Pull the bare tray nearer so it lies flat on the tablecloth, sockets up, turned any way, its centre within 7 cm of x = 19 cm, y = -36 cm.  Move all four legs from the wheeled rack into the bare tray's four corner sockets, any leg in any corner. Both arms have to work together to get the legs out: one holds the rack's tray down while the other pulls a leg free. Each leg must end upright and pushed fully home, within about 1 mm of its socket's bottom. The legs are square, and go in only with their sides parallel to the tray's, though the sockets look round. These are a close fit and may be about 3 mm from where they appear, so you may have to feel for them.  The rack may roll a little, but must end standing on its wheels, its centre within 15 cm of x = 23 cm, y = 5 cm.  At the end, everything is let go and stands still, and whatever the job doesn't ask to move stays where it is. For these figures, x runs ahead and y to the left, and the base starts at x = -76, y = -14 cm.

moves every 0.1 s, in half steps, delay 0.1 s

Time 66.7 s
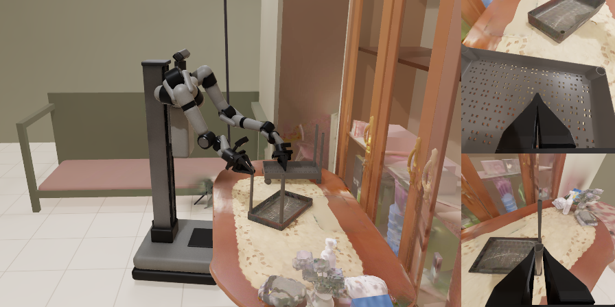C520 R521652625576540449444500417013e441567675 L568693729513567427402500483000e493641819

R496510502
R496510502
R496510502
R496510502
R496510502
R496510502
R496510502500500502529
R494510503500500502529
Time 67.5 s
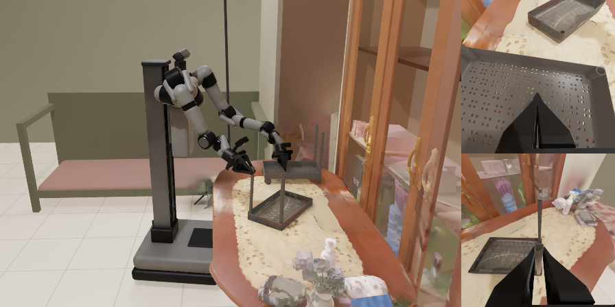C520 R521653625576540449444500417017e441568675 L568693729513567427402500483000e493641819

R494508501502502502524
R502490498498500500505
R504488496
R502492496
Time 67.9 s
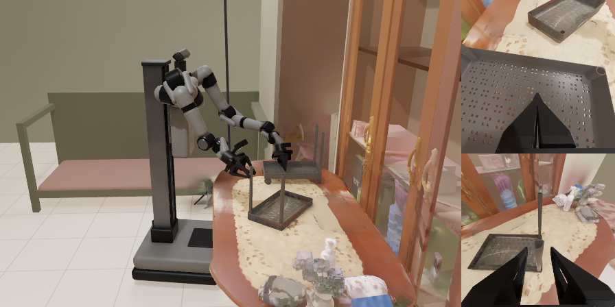C520 R520656626576542449444501417040e441567675 L568693729513567427402500483000e493641818

R500494496
R494478503 L515492494
R489464507 L529486491
R505428514500492498500 L544484483
R524400518500482498500 L554484476
R558388534500472498500 L552490474
